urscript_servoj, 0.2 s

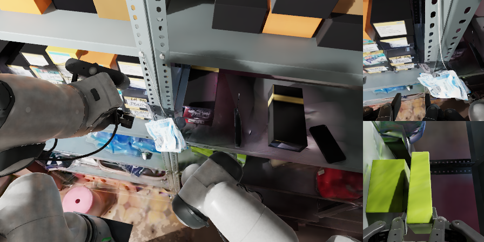R joints 60 88 -15 -116 -147 77 115, 482 -84 115, 90 44 -1, 1 0 100, 37. L joints -53 -80 13 -163 35 107 -44, 284 203 700, 54 -8 -84, -14 -99 0, 41. Camera 4 -13 1200, 50 11 -86, 20 -98 0
servoj([1.0387, 1.5416, -0.2541, -2.0314, -2.5740, 1.3493, 2.0010]) # right
rq_move(149) # right
servoj([-0.9315, -1.4015, 0.2263, -2.8415, 0.6073, 1.8681, -0.7622]) # left
rq_move(137) # left

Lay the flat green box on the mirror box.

servoj([1.0435, 1.5205, -0.2392, -2.0541, -2.5545, 1.3462, 1.9945]) # right
rq_move(254) # right
rq_move(136) # left
